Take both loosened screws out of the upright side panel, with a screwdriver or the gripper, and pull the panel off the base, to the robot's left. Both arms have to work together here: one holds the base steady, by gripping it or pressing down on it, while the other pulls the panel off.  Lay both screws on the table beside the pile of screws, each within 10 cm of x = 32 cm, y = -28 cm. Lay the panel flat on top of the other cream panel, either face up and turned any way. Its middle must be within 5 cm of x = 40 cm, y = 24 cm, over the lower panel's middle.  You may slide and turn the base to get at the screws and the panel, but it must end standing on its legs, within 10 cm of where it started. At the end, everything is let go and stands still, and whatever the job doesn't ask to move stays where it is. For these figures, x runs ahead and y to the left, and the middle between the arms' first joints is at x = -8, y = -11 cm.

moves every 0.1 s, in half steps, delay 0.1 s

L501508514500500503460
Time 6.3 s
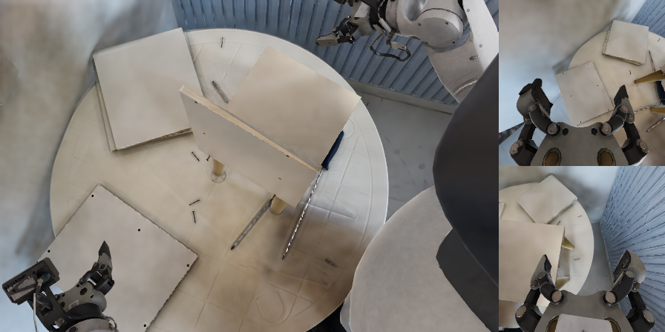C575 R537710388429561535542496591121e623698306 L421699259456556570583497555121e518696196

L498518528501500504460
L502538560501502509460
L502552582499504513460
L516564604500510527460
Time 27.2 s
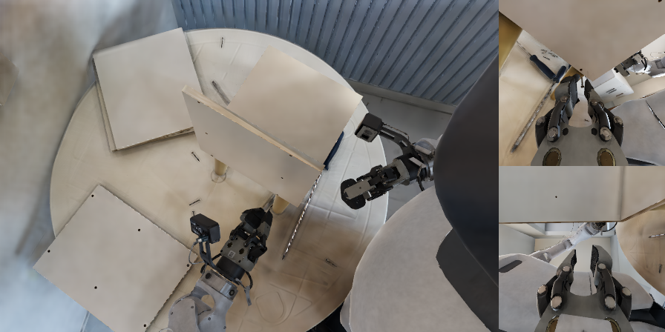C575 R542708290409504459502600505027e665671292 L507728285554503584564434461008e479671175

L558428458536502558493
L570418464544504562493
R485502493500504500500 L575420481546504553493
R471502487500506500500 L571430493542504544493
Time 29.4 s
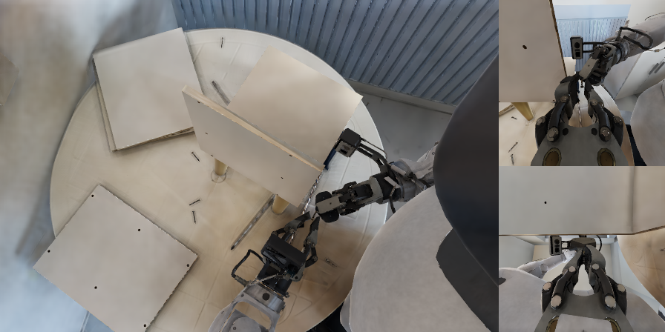C575 R529709284405504468502600505002e658678284 L527708282554500584584500446008e481665164

hold
L500500500500500500515
L500500500500500500515
L500500500500500500512
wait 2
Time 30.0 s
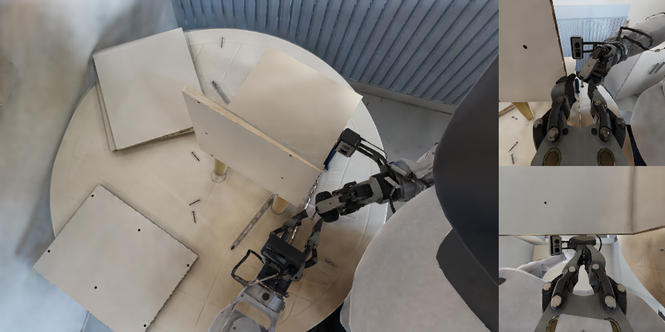C575 R529709284405504468502600505002e659678284 L527708282554500584584500446021e481665164

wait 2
R517500507 L496500491
R534500513 L490500483
R525510551506490498498 L481494474501504502500
R509514587513480498498 L475488471504508505500
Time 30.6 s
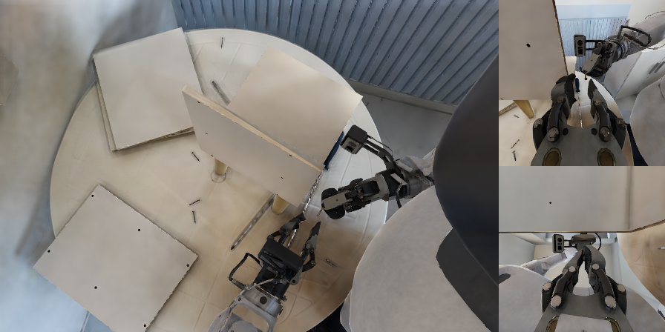C575 R532709286405503468501600505002e660676284 L526708280554500584584500446021e480664163

R488512624519480496498 L462460495512522521500
R476510635520480493498 L456436522518534532500
R474508642519482489498 L445418537521534539500
R476508645516486484498 L444418535518534542500
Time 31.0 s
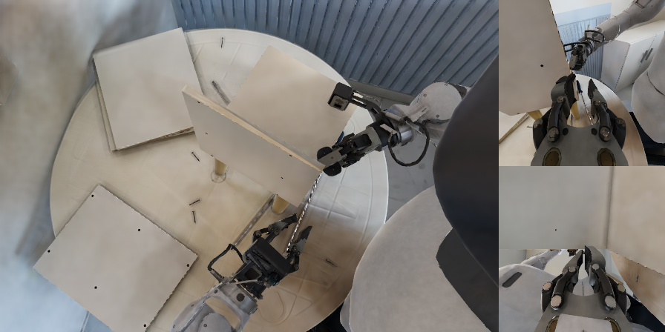C575 R531711306411509455503599513002e655682304 L521701279567502574574513434021e476659164

R485508647513492481498 L445416532516532543500
R493508645511496477498e449496586 L445416532516530543500
R507512643509500471498 L445416530513526545500
R515510644508504470498 L445414530511524549500
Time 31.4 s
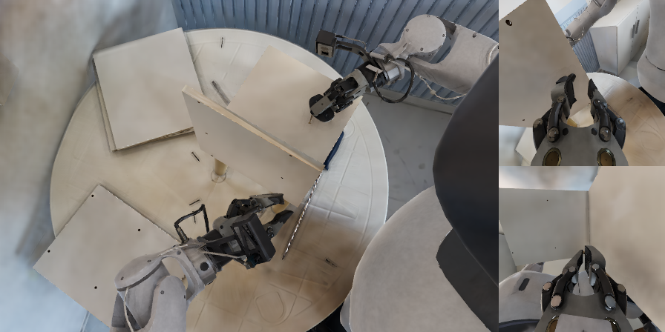C575 R529714334417525449516596521002e645683324 L512684284581517556547538420021e468654172

R527518641507508465498 L448412527509522550500
R536524636505512462498 L449410529507520551500
R543546622503516456498 L454414528505518555500
R547564609499518451498 L454420525500516559500e470322551
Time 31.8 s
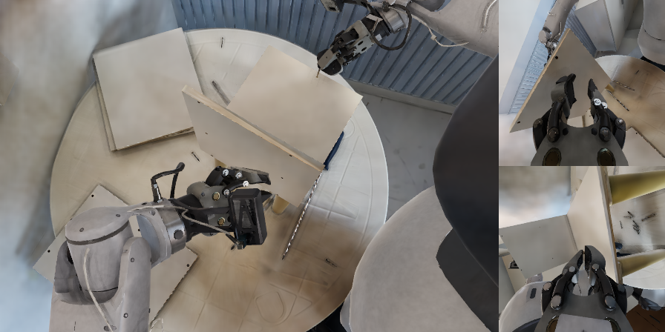C575 R535719364425550456545587522002e637677338 L502665290578546542512554417021e459639184

R530596555492514451498 L462432530497514561500e491324556
R512618513488512452498 L468442535497514564500e512328561
R494626465483504456498e438518513 L480458541496514562500
R485620444482500458498e430522509 L489476543493514559500
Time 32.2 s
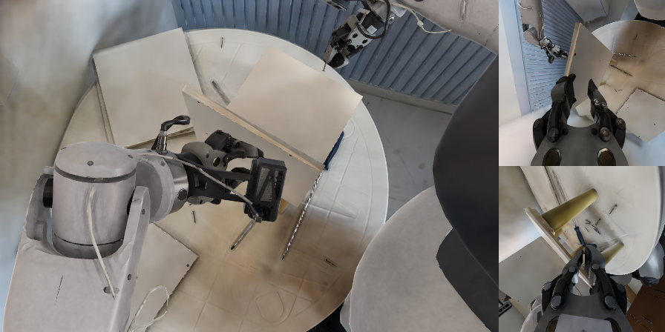C575 R542737374441569459572569513002e630675344 L498654295561572534484552416021e457610194

R481602442487498465498 L493490542491512556500
R478584445490498475498 L494496539490512554500e570384577
R476558460495498489498 L496500532491510546500e571406565
R479542471 L496500525492506537500
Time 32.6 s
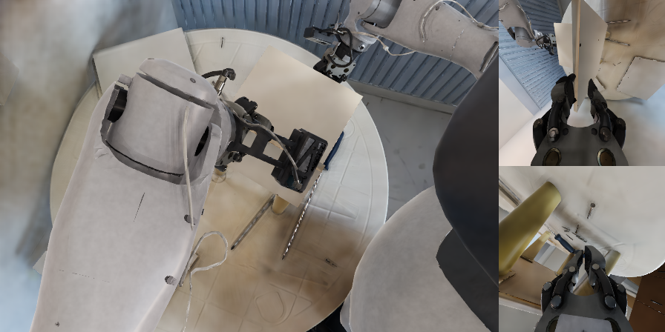C575 R538759363460578452587549507002e617680344 L498651303528593522456533417021e468585210

R483532480 L496498518496502525500
R486530481 L498498514497502517500e544462523
R492516489 L495498511499500508500e531472512
R496506495 L494496505
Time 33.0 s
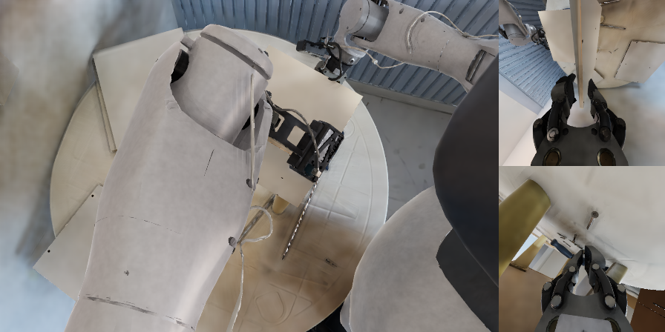C575 R535766359460578451587549507002e612682342 L498652306512598518449522417021e477576217

L495496504
L498496504
L498496504
L498496504
L500496503
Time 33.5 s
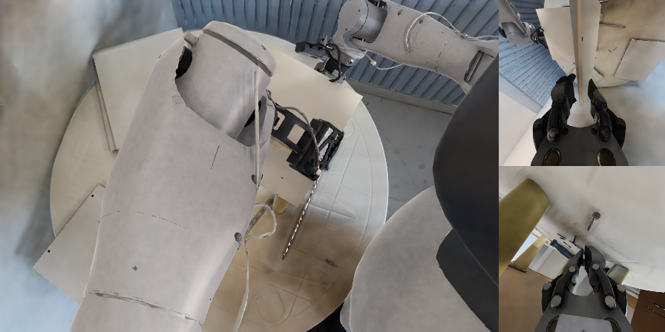C575 R535766359460578451587549507002e612683342 L498651306511598518449521417021e478574218

hold
hold
hold
hold
R500498500500500500532 L500500500500500500520
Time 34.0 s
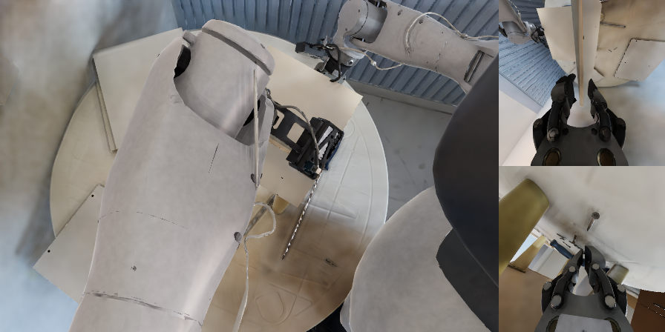C575 R535766359460578451587549507002e612683342 L498651307511598519449522417021e478574218

R501496502500500500532 L500500500500500500520
R509484509499500498524 L500500500500500500512e526478501
R520476518500502497506 Le536470502
R525456529501502512500 L493500497
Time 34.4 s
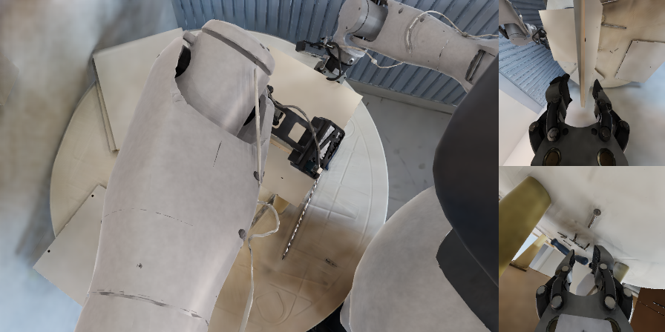C575 R535764359461578451587548507032e613682342 L498651307512597519449522417040e480572218

R529440533498502524500
R534438530497504547500 Le535474504
R528438522496508567500 Le546466506
R537444513499512570500e566500472 L494500499
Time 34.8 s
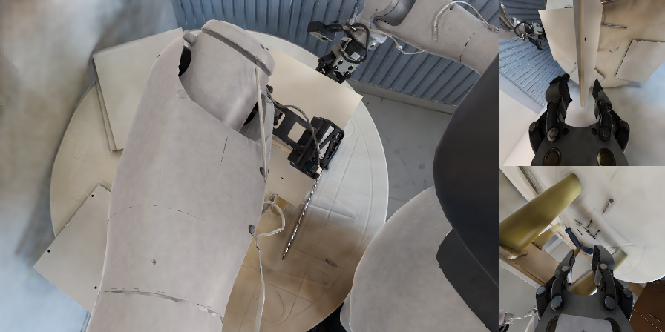C575 R538753364445567451575566506033e621680343 L499651307513597519449523417040e483570218

R535442512503516569500e557504469
R535440504505520565500 Le541476505
R529434496506522567500 Le549472507
R504448482506518553500 L496510501
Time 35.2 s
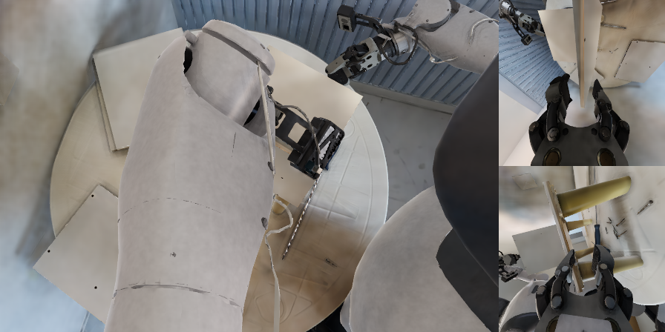C575 R543737367411524461524597503033e632682335 L498651307512598518449522417040e488567219

R484462477502514538500 L502522503
R460476475501506522500 L510538503
R449494477e488506501 L513548501e519496526
R452496481e489500508 L513546498499504498500e522496524
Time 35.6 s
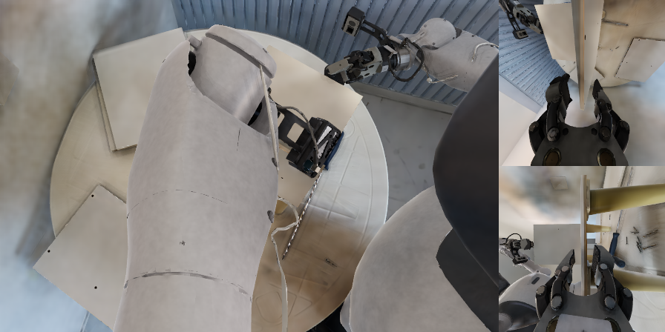C575 R538731363405503469502600505033e634686328 L498655308511597520449522417040e490566221

R461498484 L508540497
R478498494 L505524496
R492498496 L504512495
L503504498
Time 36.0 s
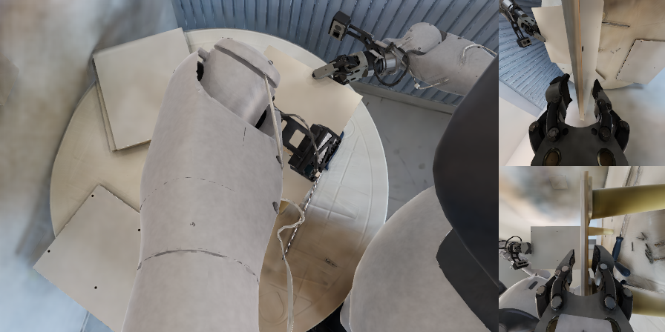C575 R532731361405503469502600505033e632687329 L499661309511598519448522417040e491567224

L503504498
L503504498
L503504498
L502502496
hold
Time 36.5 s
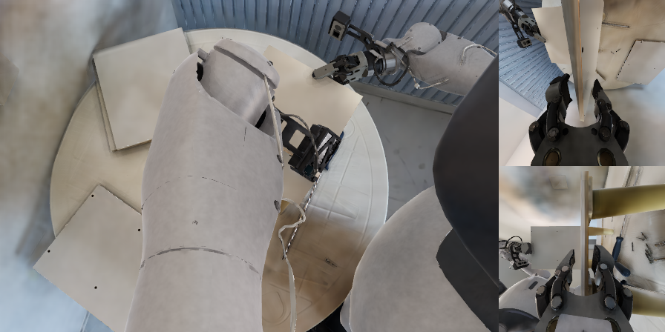C575 R532731361405503469502600505033e632687329 L499661309511598519448522417040e492566225

hold
hold
hold
R500500500500500500467 L500500500499500498460
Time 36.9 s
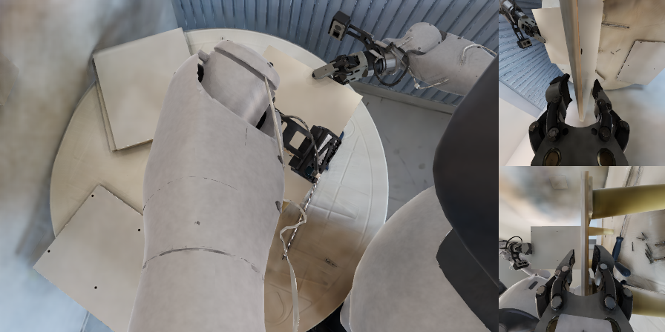C575 R532731361405503469502600505033e632687329 L500661308511598519448522417040e492566225

R500498500500500500467 L500500500499500498460
R500498500500500500480 L497500502501500502473
R498498501500500500487 L498500504501500502483
R498498501500500500487 L489500491503500500483
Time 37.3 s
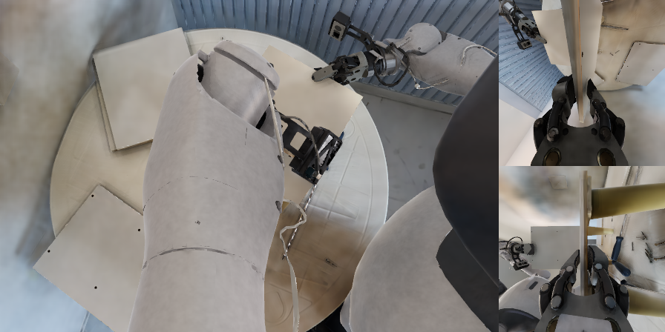C575 R532731360405503469502600504013e632687329 L500662308512598518448522417018e492566224

R498498501500500500487 L481502477504500499483
L473504463503500498490
L470506455503500498490
L469510451503498498490
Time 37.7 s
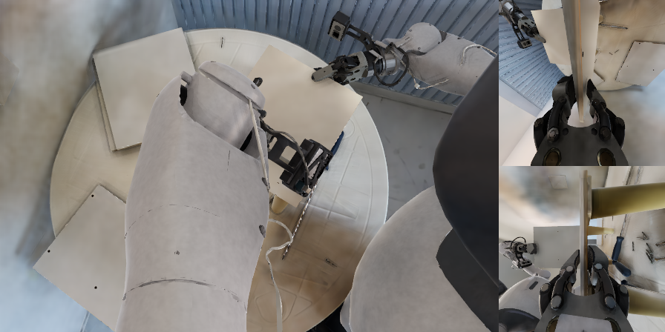C575 R532731360405503469502600504013e632687329 L497662304513597521448525418017e490566220

Re504492509 L468512449503498498490
Re505490511 L468514449503500498490
R502502503 L470516448503500498490
R502502503 L471520449503498498490
